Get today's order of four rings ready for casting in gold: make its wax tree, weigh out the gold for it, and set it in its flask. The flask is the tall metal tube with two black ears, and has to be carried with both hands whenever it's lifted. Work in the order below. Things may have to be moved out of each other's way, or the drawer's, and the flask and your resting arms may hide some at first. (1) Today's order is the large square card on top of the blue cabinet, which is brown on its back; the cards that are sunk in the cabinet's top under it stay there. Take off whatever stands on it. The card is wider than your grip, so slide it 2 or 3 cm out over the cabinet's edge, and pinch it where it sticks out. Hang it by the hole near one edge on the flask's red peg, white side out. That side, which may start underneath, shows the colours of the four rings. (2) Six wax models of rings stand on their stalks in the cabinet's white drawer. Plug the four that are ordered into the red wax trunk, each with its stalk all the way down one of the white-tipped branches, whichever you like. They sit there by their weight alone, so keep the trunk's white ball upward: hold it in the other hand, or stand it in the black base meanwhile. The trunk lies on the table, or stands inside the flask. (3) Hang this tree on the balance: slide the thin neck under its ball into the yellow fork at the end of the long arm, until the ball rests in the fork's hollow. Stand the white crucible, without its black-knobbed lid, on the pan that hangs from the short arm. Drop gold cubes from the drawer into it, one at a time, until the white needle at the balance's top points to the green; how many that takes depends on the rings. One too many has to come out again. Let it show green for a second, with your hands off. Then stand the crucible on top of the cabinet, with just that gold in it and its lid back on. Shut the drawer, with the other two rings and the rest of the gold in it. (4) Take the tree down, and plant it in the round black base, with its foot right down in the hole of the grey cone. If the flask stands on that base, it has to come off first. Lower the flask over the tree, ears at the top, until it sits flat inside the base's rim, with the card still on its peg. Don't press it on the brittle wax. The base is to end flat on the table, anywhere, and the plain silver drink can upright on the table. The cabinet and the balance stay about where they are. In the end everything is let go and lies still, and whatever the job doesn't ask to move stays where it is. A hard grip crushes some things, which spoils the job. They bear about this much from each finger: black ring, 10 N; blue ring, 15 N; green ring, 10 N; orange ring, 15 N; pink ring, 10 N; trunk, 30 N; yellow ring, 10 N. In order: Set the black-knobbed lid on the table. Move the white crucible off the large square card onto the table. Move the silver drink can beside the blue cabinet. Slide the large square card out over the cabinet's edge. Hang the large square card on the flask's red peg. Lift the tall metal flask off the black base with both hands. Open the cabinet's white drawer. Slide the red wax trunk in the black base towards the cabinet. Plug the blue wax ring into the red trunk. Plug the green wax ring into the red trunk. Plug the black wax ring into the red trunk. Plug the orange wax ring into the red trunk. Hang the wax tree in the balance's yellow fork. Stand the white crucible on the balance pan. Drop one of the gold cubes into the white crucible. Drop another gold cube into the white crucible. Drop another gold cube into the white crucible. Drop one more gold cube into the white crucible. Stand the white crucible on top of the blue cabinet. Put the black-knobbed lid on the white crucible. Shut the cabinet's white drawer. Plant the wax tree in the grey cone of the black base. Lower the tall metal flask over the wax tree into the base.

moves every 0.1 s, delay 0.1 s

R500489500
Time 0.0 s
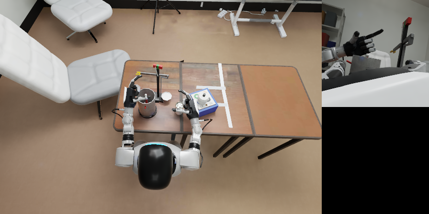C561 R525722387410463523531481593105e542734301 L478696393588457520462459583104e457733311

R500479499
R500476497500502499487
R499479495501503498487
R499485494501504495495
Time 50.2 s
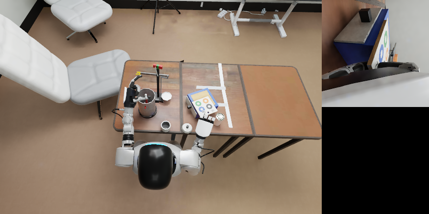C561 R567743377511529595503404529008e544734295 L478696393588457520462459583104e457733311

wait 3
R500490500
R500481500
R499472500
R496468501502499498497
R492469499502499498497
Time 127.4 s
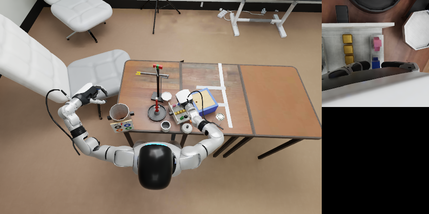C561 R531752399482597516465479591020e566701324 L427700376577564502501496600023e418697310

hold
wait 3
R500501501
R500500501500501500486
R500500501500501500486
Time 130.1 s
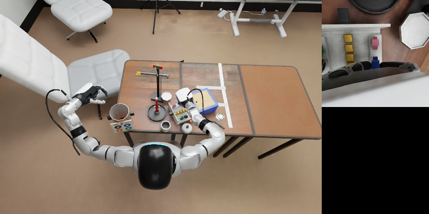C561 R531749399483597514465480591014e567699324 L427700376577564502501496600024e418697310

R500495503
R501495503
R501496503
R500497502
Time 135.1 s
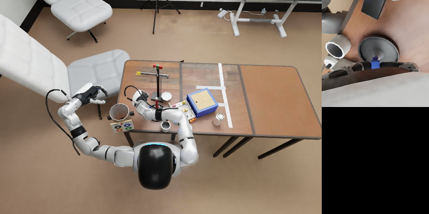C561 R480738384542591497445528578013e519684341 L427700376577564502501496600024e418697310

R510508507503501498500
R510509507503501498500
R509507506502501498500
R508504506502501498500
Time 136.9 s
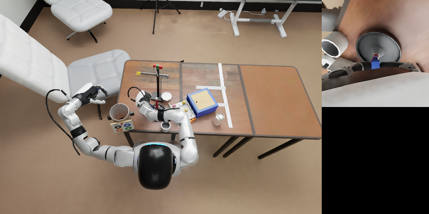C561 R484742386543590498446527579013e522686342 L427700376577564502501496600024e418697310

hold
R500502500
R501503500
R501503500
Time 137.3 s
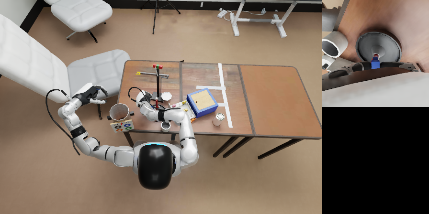C561 R484742386543590498446527579013e522687342 L427700376577564502501496600024e418697310

R502503500
R501503500
R501504499
R502504500
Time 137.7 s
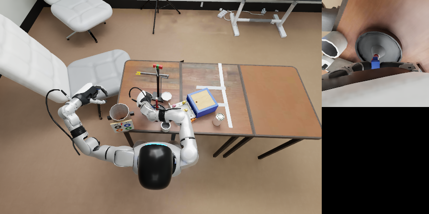C561 R485744386543590498446527580013e523687342 L427700376577564502501496600024e418697310

R502505500
R501503500
hold
hold
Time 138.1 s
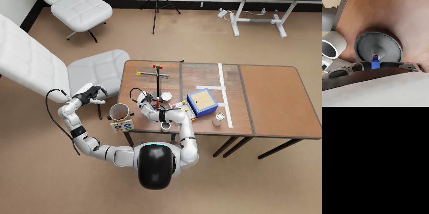C561 R486745386543590498446527579013e523688342 L427700376577564502501496600024e418697310

hold
R501502500
R501503500
R501504500
R501504500
R501503500
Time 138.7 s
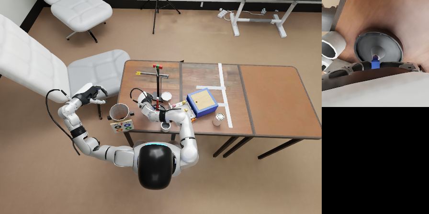C561 R486746386543590498446527579013e523689342 L427700376577564502501496600024e418697310

hold
hold
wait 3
R500500500500500500517
R500500501500500500517
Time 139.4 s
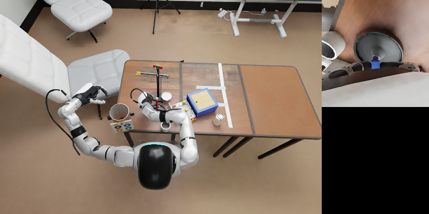C561 R486746386543590498446527579014e524689342 L427700376577564502501496600024e418697310

R498498501500500500508
R496495501
R493492500
R491490500
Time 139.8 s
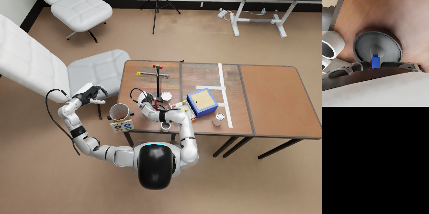C561 R486746387543590499446527580018e523689342 L427700376577564502501496600024e418697310

R490489498
R491488498
R490484494
R490481492
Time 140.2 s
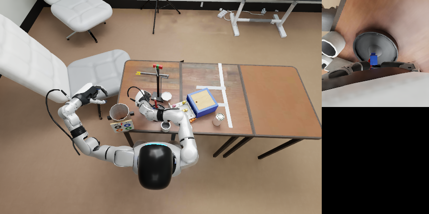C561 R483742387543590500445526580019e521687341 L427700376577564502501496600024e418697310

R490476489
R490473487
R493469484499501500500
R497467483
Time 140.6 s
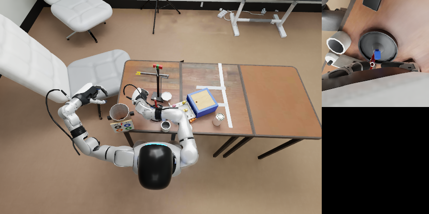C561 R479732384543590500446526580019e519681341 L427700376577564502501496600024e418697310

R503464481499501501500
R509463481499501503500
R516465484498502506500
R518467485498502508500
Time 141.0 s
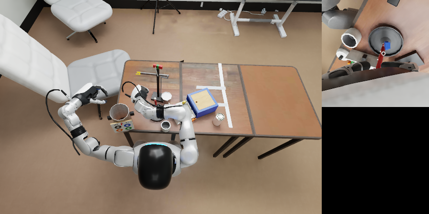C561 R481719380542591500447524581019e523673340 L427700376577564502501496600024e418697310

R519474485497501509500
R522477489498502511500
R523486489498501512500
R528491491498502513500
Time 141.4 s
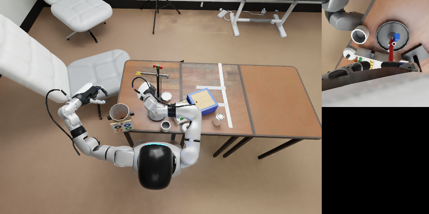C561 R490710377531595498448519583019e535669339 L427700376577564502501496600024e418697310

R532497492498502514500
R533501493498502515500
R521501495499500511500
R518504495499499511500
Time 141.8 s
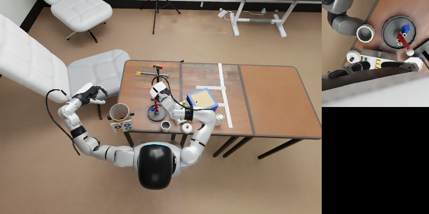C561 R504710375515599494451513586019e552673335 L427700376577564502501496600024e418697310

R522508496499500513500
R525509496499502513500
R519510495501500513500
R519514496501499514500
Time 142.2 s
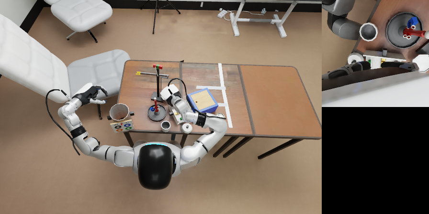C561 R514715374501600491453508588019e565680327 L427700376577564502501496600024e418697310

R518515495501499513500
R517516495501499513500
R512519495501498513500
R515521495500499513500
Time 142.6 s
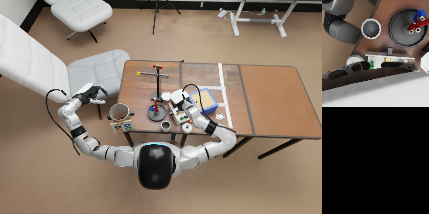C561 R523724372487599491455502589019e573685314 L427700376577564502501496600025e418697310

R513522498501499512500
R513525499501500511500
R507519500501499509500
R506520503500499507500
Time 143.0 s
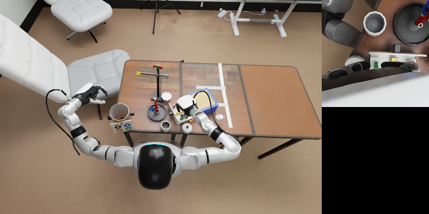C561 R530734370475596491457497590019e576686305 L427700376577564502501496600025e418697310

R506519506501500505500
R507520506500500505500
R504511504500500503500
R501508504500500503500
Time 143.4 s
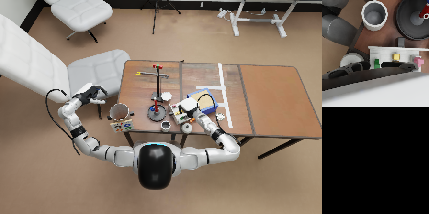C561 R534741372470595492458495590019e577689305 L427700376577564502501496600025e418697310

R500508504500500503500e499511501
R500509504500500503500e499512501
R500505504
R499498505
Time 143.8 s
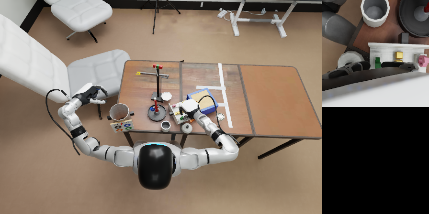C561 R535746373469595491458495591019e576692305 L427700376577564502501496600025e418697310

R496500503501499503500
R495502501500499503500
R495504500500499503500
R496505499
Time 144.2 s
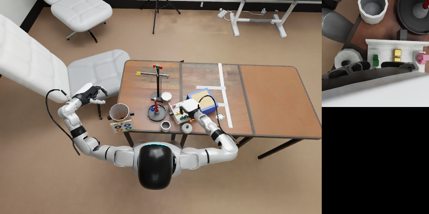C561 R536747374469595492458494590019e576693306 L427700376577564502501496600025e418697310

R496503499
R496499500
R495497500
R495497499
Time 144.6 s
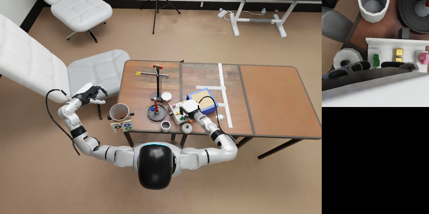C561 R536749374469595492458494590019e576694306 L427700376577564502501496600025e418697310

R495497499
R495497499
R495496500
R496496500
R497498500
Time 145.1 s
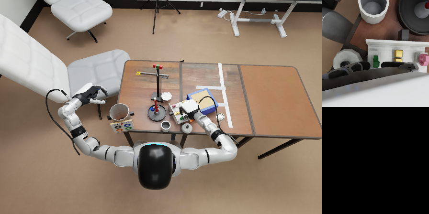C561 R535749374468594491457494590019e576694306 L427700376577564502501496600025e418697310

hold
hold
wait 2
R500502500501501500500
R500504499501502499500
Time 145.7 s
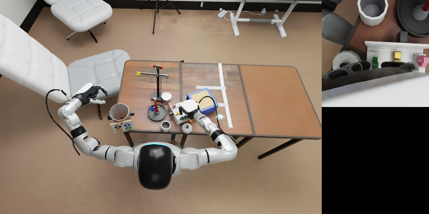C561 R535748374467594492457493590019e576695306 L427700376577564502501496600025e418697310

R500506499
R501507500
R501507500
R502508500
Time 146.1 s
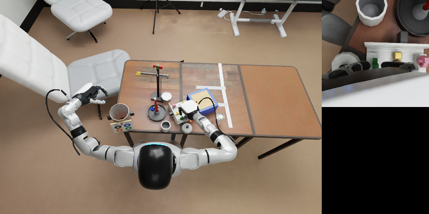C561 R534750374467594493459492591019e576695306 L427700376577564502501496600025e418697310

R502509500
R503509500
R502506500
R502504499
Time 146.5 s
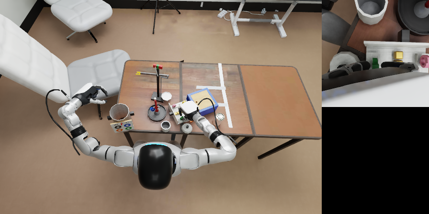C561 R534751374467594493459492591019e576696306 L427700376577564502501496600025e418697310

R501503499
R501502499
R501502499
hold
